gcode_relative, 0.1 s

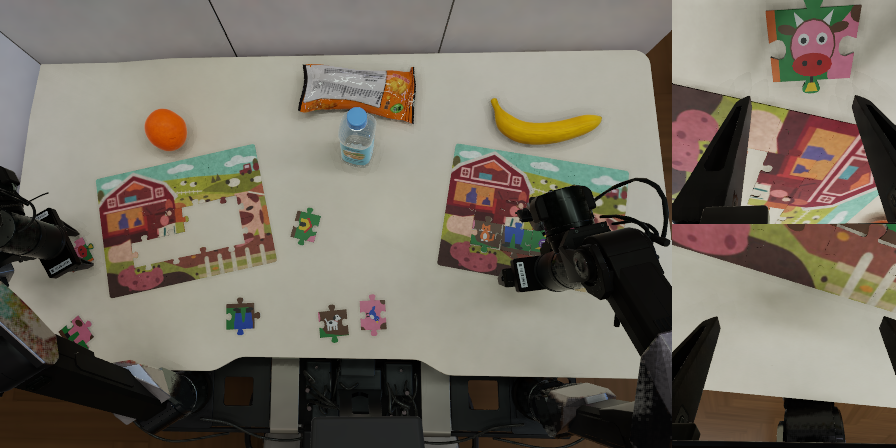R 212 -278 68, 0 1 -100, 13 -99 -1, 97. L 260 497 37, 0 0 -100, 86 51 0, 62. Camera 147 -2 849, 19 5 -98, 1 -100 -5

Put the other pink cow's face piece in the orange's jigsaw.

T1 G91 G1 X0.7 Y-4.8 Z0.1 A0.0 B0.0 C-0.3 S97.6
T2 G91 G1 X-1.5 Y4.4 Z-0.2 A0.2 B0.1 C0.7 S62.1
